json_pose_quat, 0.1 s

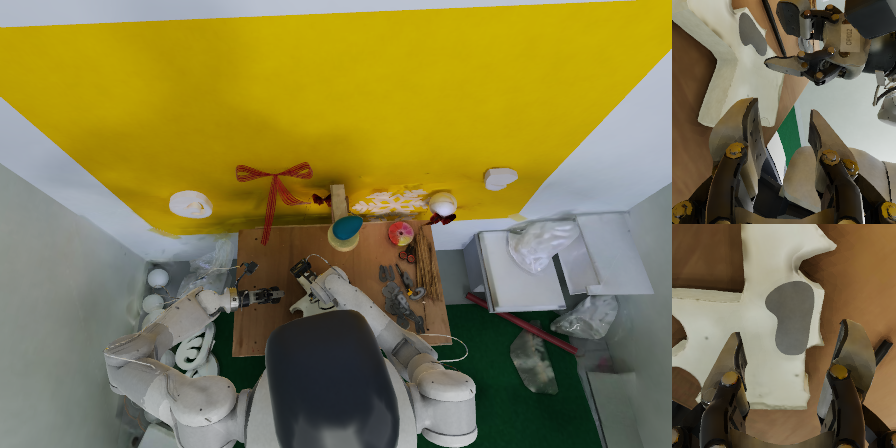R 380 45 71, 22 20 -96, 66 -75 -1, 51. L 350 173 136, 17 -92 -36, -14 -39 91, 33. Camera 35 -28 1402, 41 0 -91, -4 -100 -2
{"right": {"position": [0.380, 0.045, 0.071], "rotation": [0.056, -0.926, -0.348, -0.137], "gripper": 0.051}, "left": {"position": [0.350, 0.173, 0.136], "rotation": [0.553, 0.825, -0.012, 0.112], "gripper": 0.033}}

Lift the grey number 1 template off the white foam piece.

{"right": {"position": [0.382, 0.045, 0.069], "rotation": [0.053, -0.926, -0.347, -0.138]}, "left": {"position": [0.352, 0.174, 0.138], "rotation": [0.563, 0.818, 0.000, 0.114], "gripper": 0.034}}
